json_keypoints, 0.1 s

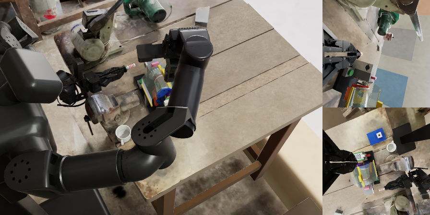R 487 -24 284, -3 23 -97, 34 92 21, 0. L 415 260 64, 98 10 -17, 13 -97 21, 10. Camera 103 -640 1211, 27 47 -84, 87 -49 0
{"right": {"points": [490.0, -51.7, 400.3, 483.5, -32.8, 281.6, 490.2, -14.4, 285.8]}, "left": {"points": [297.4, 248.2, 84.1, 417.1, 245.7, 67.2, 413.1, 274.8, 61.0]}}

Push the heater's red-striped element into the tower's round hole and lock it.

{"right": {"points": [490.0, -51.6, 400.3, 483.5, -32.8, 281.5, 490.2, -14.5, 285.8]}, "left": {"points": [295.8, 248.3, 86.5, 414.9, 246.9, 69.1, 412.4, 265.3, 61.8]}}
